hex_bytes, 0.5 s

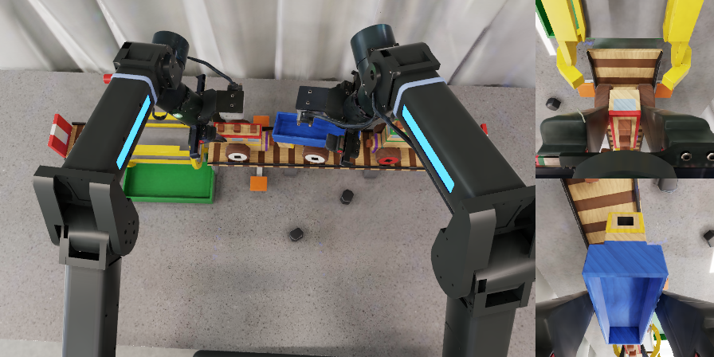R 113 664 322, -30 95 8, -20 2 -98, 52. L -99 714 349, 47 88 -3, 4 2 100, 31. Camera 845, -1 94 33, 100 1 0

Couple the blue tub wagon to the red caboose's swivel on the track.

7DC7BF85480D81A7F3DD07E87FD7FF7FA7ED7FDFFF
